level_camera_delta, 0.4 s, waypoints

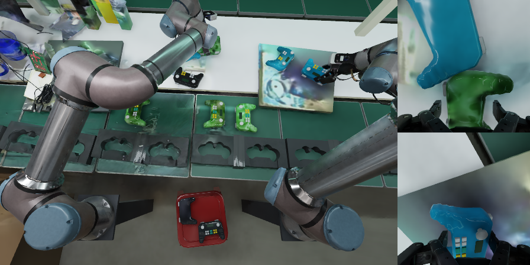R 577 680 537, -24 90 37, -61 15 -77, 72. L 48 717 728, 34 94 4, -14 1 99, 88. Camera 757, 0 94 33, 100 0 0

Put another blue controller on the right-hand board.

R499509501500500500465 L505510501500499500496
